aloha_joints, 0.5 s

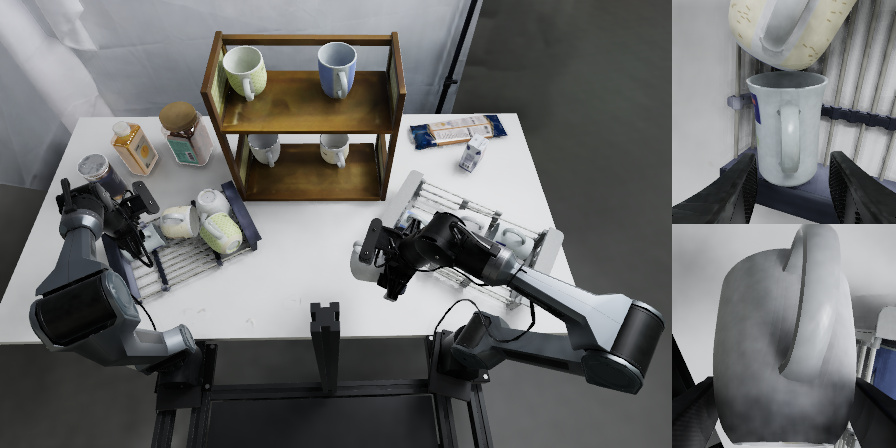R joints 66 63 -45 -3 61 -19, 146 -141 182, 22 21 -95, 92 -38 13, 74. L joints 23 81 -52 -1 50 83, 262 425 126, 25 12 -96, -80 -54 -27, 40. Camera -162 -22 900, 49 -2 -87, -2 -100 0
[0.401, 1.408, -0.900, -0.020, 0.873, 1.452, 0.40, 1.147, 1.094, -0.781, -0.050, 1.067, -0.334, 0.74]

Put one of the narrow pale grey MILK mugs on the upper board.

[0.401, 1.408, -0.900, -0.020, 0.873, 1.452, 0.40, 1.204, 1.092, -0.815, -0.021, 1.013, -0.258, 0.34]
